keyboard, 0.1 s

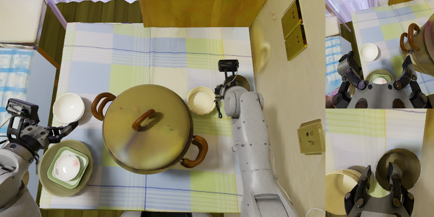R 237 821 319, 3 83 55, 100 -4 0, 47. L -340 626 153, 23 57 78, 96 -1 -28, 121. Camera 853, -2 96 27, 100 3 0

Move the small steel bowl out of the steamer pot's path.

R> x45
